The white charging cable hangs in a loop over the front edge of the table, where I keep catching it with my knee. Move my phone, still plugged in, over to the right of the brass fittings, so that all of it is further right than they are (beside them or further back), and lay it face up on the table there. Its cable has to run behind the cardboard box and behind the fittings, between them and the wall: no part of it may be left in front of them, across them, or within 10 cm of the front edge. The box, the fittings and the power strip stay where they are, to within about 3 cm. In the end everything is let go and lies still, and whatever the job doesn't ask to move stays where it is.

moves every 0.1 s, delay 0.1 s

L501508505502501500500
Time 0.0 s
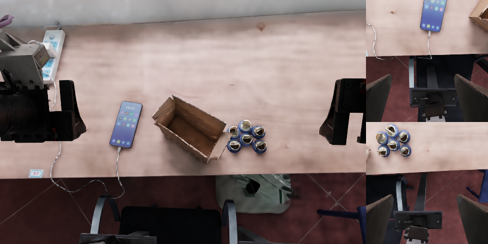C570 R569602282501588548600502495087 L432602286501589546600499499087

L503516509503502500500
L505525513505503499500
L507527513508504499500
L510529513509505499500
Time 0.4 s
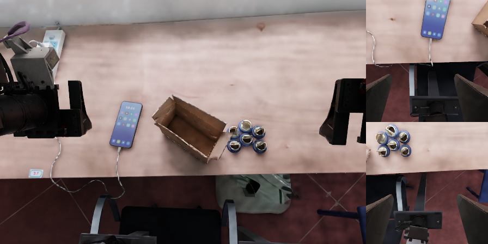C570 R569602282501588548600502495087 L431612292501587550600500498087

L512529513508505498500
L513530514508506498500
L512531515508506498500
L512530515508506498500
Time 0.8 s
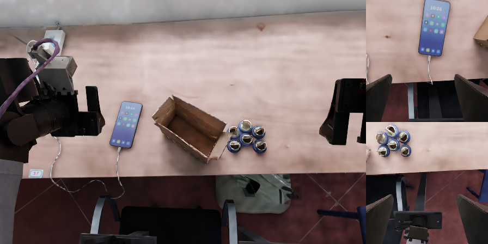C570 R569602282501588548600502495087 L433624299504581558600499494087

L512529515508506498500
L512530515508506498500
L512530514508506498500
L512531514507506498500
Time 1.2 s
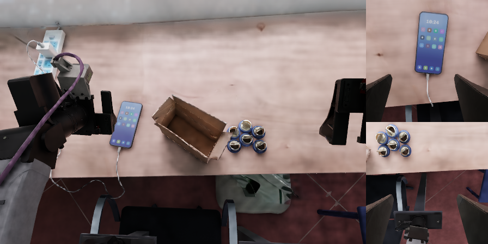C570 R569602282501588548600502495087 L435637305507576565600499490087

L512532514507506498500
L511535513505506499500
L511540511503506499500
L510541509502506499500
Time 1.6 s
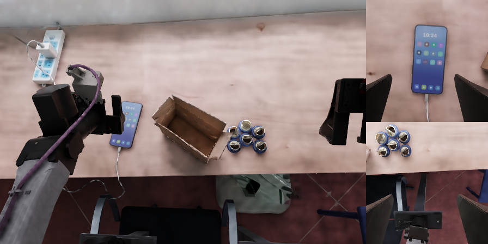C570 R569602282501588548600502495087 L437648311510569572599500487087

L509538507502505499500
L508528504501505499500
L508523503501504499500
L507518504501504499500
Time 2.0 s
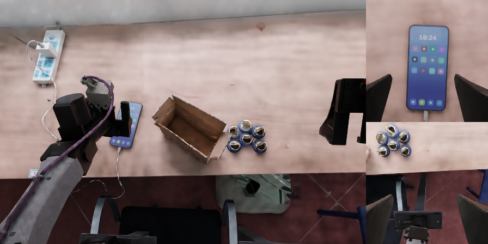C570 R569602282501588548600502495087 L438658313512567573599499485087

L507518502501504499500
L506515501500504499500
L506512500500503500500
L505510501500503500500
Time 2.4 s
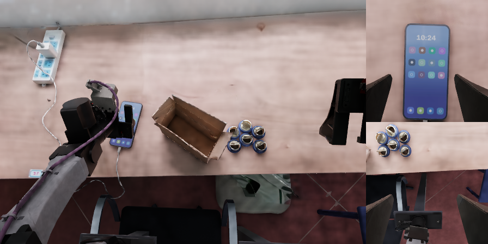C570 R569602282501588548600502495087 L439664313513567573599499484087

L505509501
L504510501
L504507501
L504507500
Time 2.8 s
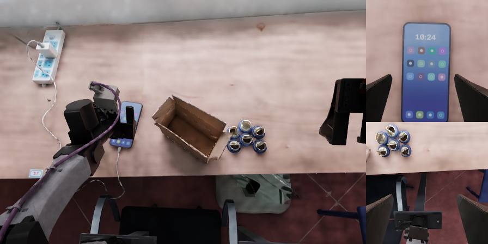C570 R569602282501588548600502495087 L439666313513567573599499484087

L504507501
L504505501
L504504500
L504501501
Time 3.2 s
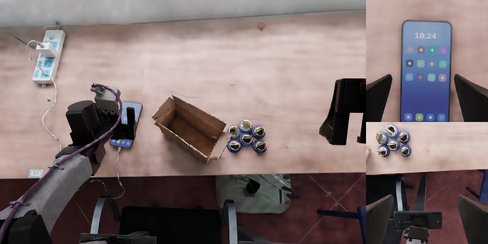C570 R569602282501588548600502495087 L439668313513567573599499484087

L504501501
L504501501
L504501501
L504501500
L503500500
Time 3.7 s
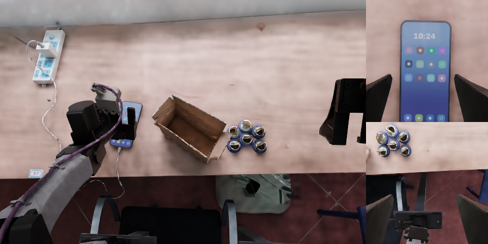C570 R569602282501588548600502495087 L440668314514567573598499482087

hold
hold
hold
L500500501
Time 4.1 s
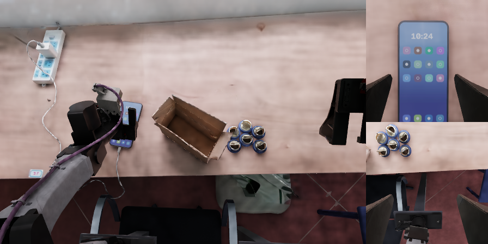C570 R569602282501588548600502495087 L440668314515567573598499481087

L501500502501501500500
L501503502
L501506501
L500508499
L500510499
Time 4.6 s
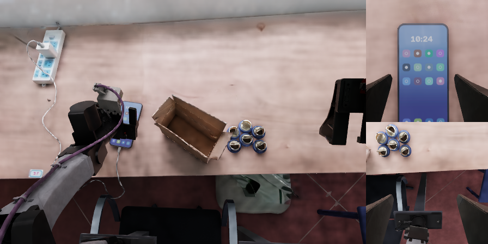C570 R569602282501588548600502495087 L440669314515566574598499480087

L500509500
L500508500
L500506500
L500504500
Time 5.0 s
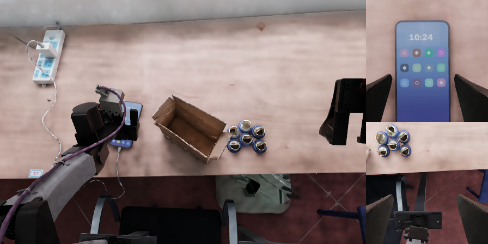C570 R569602282501588548600502495087 L440672315516566574598499480087

L500502500
hold
hold
hold
L500501500500500500460
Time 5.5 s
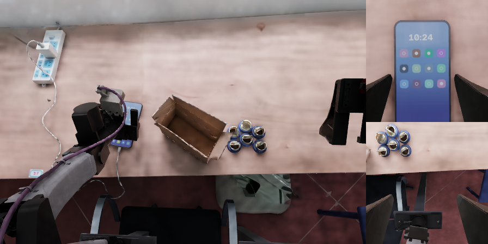C570 R569602282501588548600502495087 L440672315516566574598499480087

L499501500500500500460
L500501499499500500460
L500501499499500500460
L499500500500500500460
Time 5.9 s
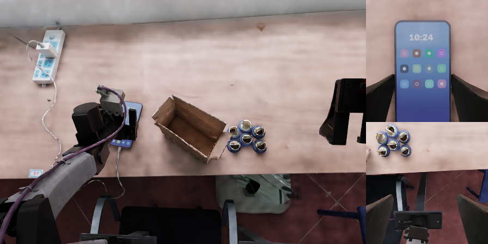C570 R569602282501588548600502495087 L440672315516566574598499480077

L500501500
L500501500
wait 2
L500489501
L500477503
L500457509502499500490
L500438517507498499490
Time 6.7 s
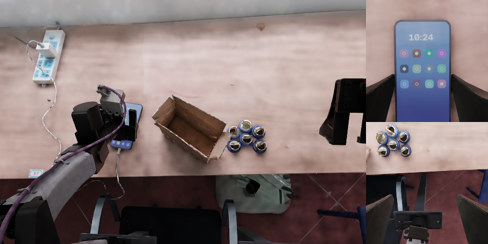C570 R569602282501588548600502495087 L441672312516571569598497480077

L499417533516497499490
L498423536519497500490
L499418537522496499490
L500418535523494498490
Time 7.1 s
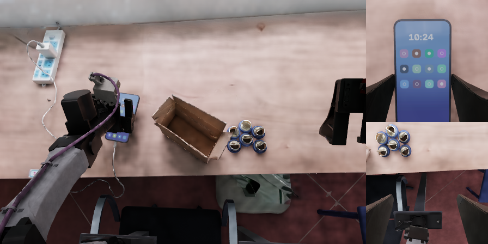C570 R569602282501588548600502495087 L441658318516565574598499480077

L499430529519494498490
L499421534523493498490
L498412539527492498490
L498422532524493498490
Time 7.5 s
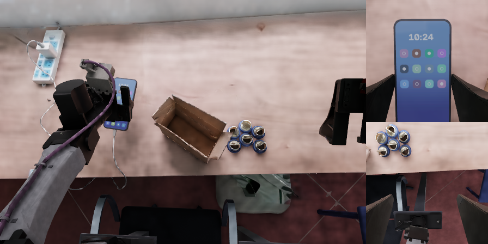C570 R569602282501588548600502495087 L442646326515554583599500483077

L497417532525492498490
L498413532526492497490
L498421528523493498490
L499416529524493497490
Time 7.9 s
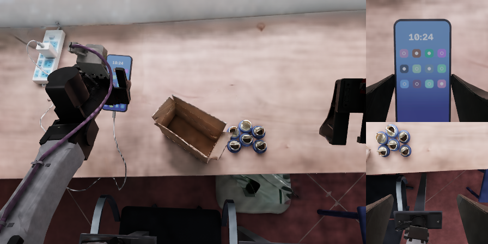C570 R569602282501588548600502495087 L443630335512537592599501486077

L499416529524494497490
L499427524521495497490
L499422525522495497490
L500418527523495496490
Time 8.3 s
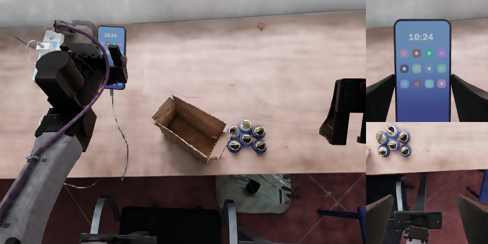C570 R569602282501588548600502495087 L444617342511523597599501488077

L500428522520495497490
L500420521522495496490
L501414523523496496490
L500424518520496497490
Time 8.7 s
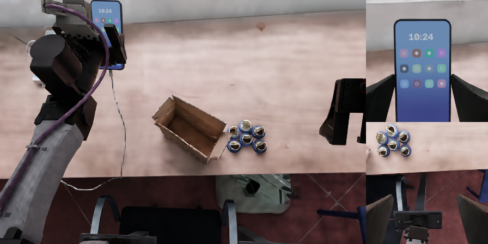C570 R569602282501588548600502495087 L446604350510509599599502490077

L501419517522496496490
L501413519524496496490
L500425515520497496490
L500421513520497496490
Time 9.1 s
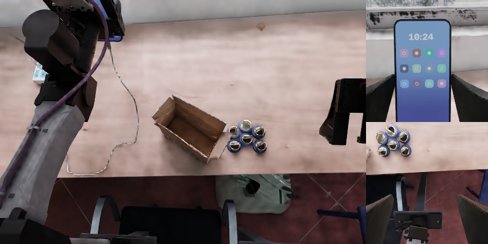C570 R569602282501588548600502495087 L448587360509490599600502491077

L501414515523497496490
L501424510520497496490
L502421508521498496490
L501417510522498496490
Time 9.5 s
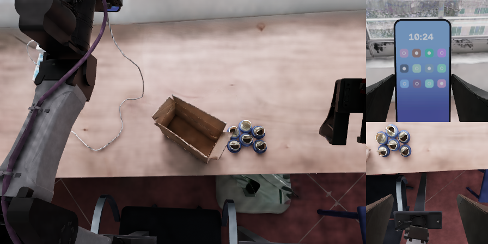C570 R569602282501588548600502495087 L449574367509477597600502491077

L500428505519498496490
L500427503519498496490
L500427502519498496490
L501423503520498496490
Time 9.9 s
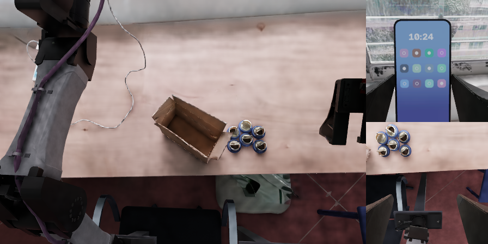C570 R569602282501588548600502495087 L451559374509463592600503491077

L500434499517498496490
L499442495515498496490
L498455490511498496490
L496462486509498496490
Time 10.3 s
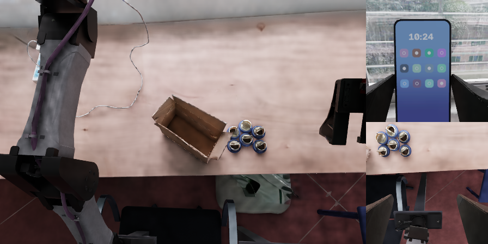C570 R569602282501588548600502495087 L452550379509454588600502492077

L496466484508498497490
L496466484508498497490
L496466484507498497490
L496466484507498497490
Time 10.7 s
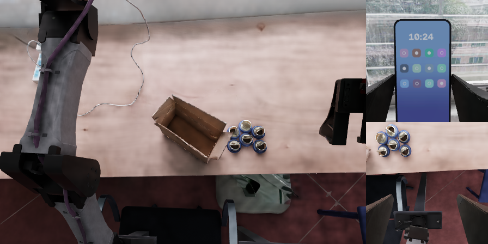C570 R569602282501588548600502495087 L452549379508454588600502492077

L496470485507499497490
L497480489505499498490
L498488492503500498490
L499489493
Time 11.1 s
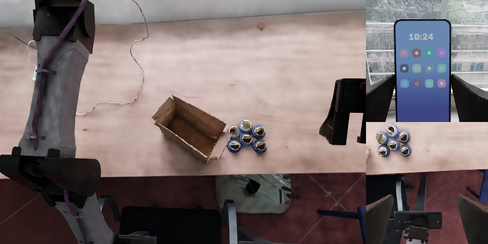C570 R569602282501588548600502495087 L451544377506450586600501494077

L500490493
L500490493
L500491494
L500492494
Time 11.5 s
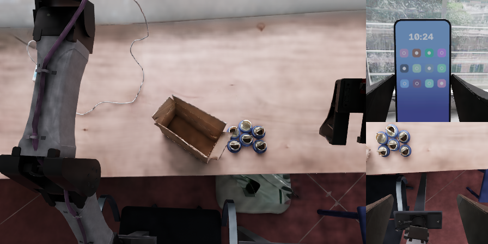C570 R569602282501588548600502495087 L451543377505450586600500493077

L500492494
L500492495
L500494496
L500496497
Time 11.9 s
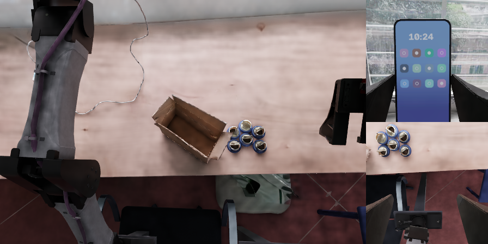C570 R569602282501588548600502495087 L451542376505448585600500493077

hold
hold
L501502501
L500502502
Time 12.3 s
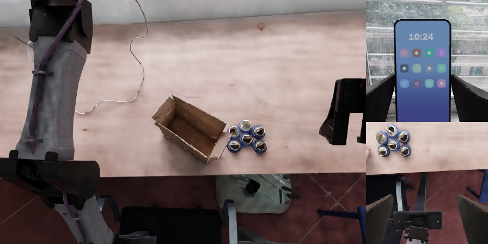C570 R569602282501588548600502495087 L451541375505448585600500493077

L501502501
L500502501
L500502501
L506509505498501501490
L512516508497502501490
L520527512494504501490
L527538517492506502490
L530549521490507502490
L531554523489507503490
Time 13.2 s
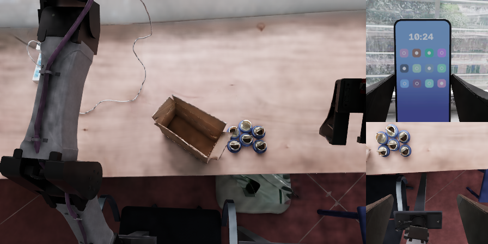C570 R569602282501588548600502495087 L458544376509450586599500489077

L531558524488507503490
L532560525487508503490
L533566527486508504490
L533571529485508504490
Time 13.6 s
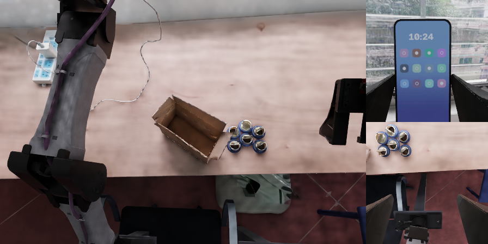C570 R569602282501588548600502495087 L467549377516453587598501482077

L525570529486506503490
L516565528487504503490
L518567528486504503490
L524570527485505504490
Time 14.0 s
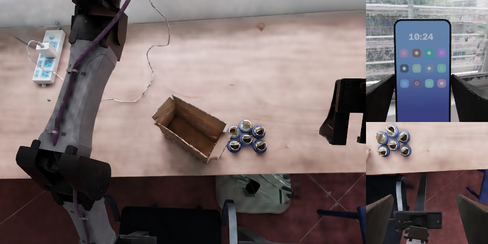C570 R569602282501588548600502495087 L472556379520458588598501478077

L523566525486505503490
L528572525485506504490
L520565523487505504490
L523570523485505504490
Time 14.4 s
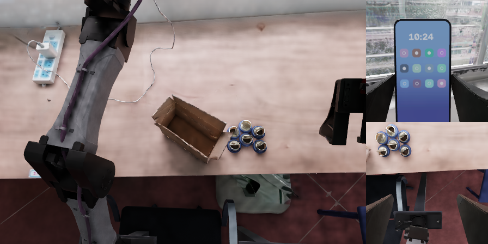C570 R569602282501588548600502495087 L477561381524462589597502474077

L527577523484506505490
L524571522485505504490
L527576522484506505490
L519567520486505504490
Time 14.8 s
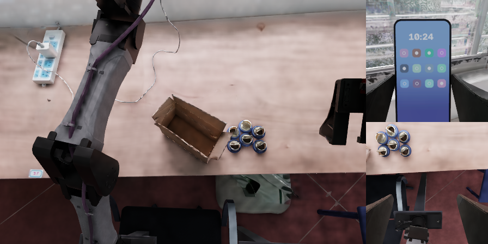C570 R569602282501588548600502495087 L484570383529469591595502470077

R501502503 L523569518486505505490
R501504506501502500500 L528573517485506505490
R501504505 L524567515487505505490
R503509508501503499500 L527572514486506506490
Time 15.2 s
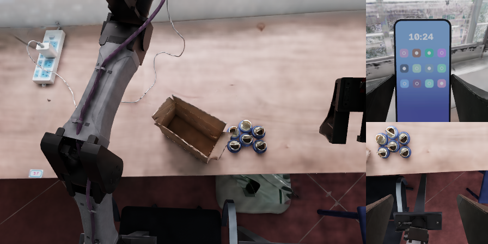C570 R569602283501587549600502495087 L488576384533475591594502466077

R504511512501505499500 L528576514484507506490
R503509508501505500500 L522570513485505506490
R503511511501506500500 L525574512485506506490
R504515517502507499500 L528573510485506507490
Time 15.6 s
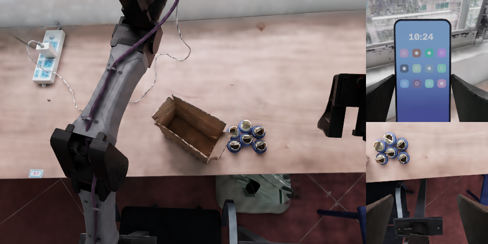C570 R571605287503586551600501492087 L496586384539484591592501461077

R505519521503509499500 L531576506484507508490
R503516514501507499500 L525567507487506507490
R503517514500508499500 L525566505488506507490
R504518520502509499500 L524568502486506508490
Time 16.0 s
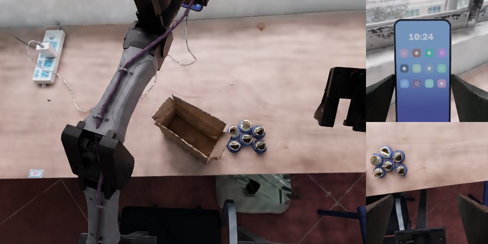C570 R572609293508584554599500485087 L503596383545493589590501455077

R505523525502510499500 L528574500484507509490
R504520515500508500500 L523568502487506508490
R504520515500508499500 L525568501488507508490
R505519519502509499500 L524568498487507509490
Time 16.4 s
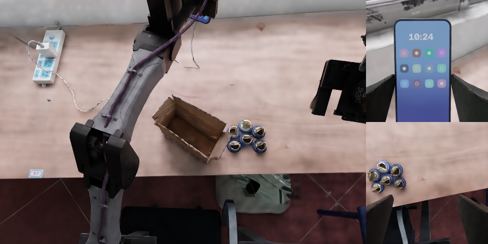C570 R574615300513582556598500478087 L510605381549503587587500451077

R505523524502510499500 L527572495485507510490
R506528524501511499500 L530575494484508510490
R506528525501511499500 L531574492485509510490
R506526524502512498500 L530568491486509510490
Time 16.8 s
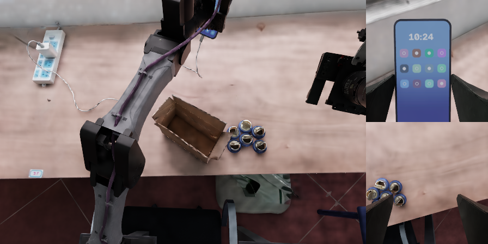C570 R577621309519579558595499470087 L517620377554520582584500445077

R506525524502512498500 L527563489487508510490
R507526523502512498500 L526559488488508509490
R508527524502512498500 L525560486488509510490
R507527524502512498500 L524563484487509510490
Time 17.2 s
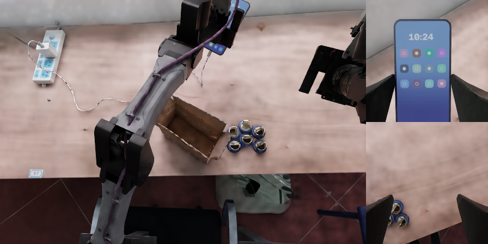C570 R580628318527575560592499460087 L525631372557533575580499440077

R506527524502512499500 L522564481487509511490
R506527523503512499500 L520565478487509512490
R507527523503512498500 L518563476487509512490
R507527523503512498500 L517562475487509512490
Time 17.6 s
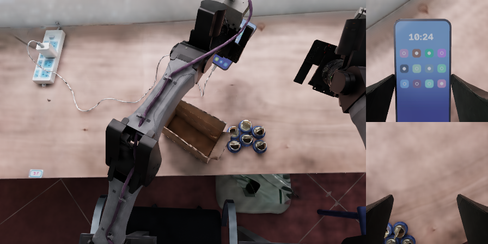C570 R582635328534572560587500451087 L530643364558548566575499434077

R506526521502511498500 L514563478488508511490
R505522518502510498500 L512563481489507510490
R504514514502508499500 L508557486491505509490
R503508513503507499500 L504556489491504508490
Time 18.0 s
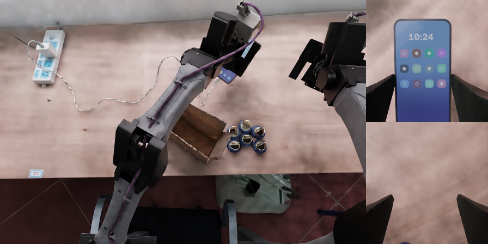C570 R584644333540571557583499444087 L534652358558557558572499430077

R503504513503506499500 L502553492492503507490
R502502514504505498500 L500552493493503506490
R501498514504504498500 L500548494494503506490
R500496513504504498500 L500547494494503506490
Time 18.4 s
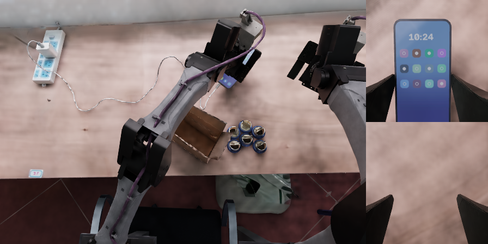C570 R585647335543571556580498440087 L535657357557560556571499429077

R500495513504503499500 L500550494493502506490
R500494513505503499500 L500552493493502506490
R500494513505503499500 L499550494493502505490
R500494511504503499500 L499544494494502505490
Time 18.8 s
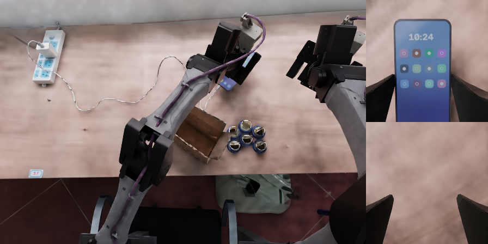C570 R585648336544570556579498439087 L535660357557561555570499429077

R500495511504503499500 L498544495494502505490
R500494512504502499500 L498547495494502505490
R499493511504502499500 L498546495494502505490
R499493510504502499500 L498543495495502505490
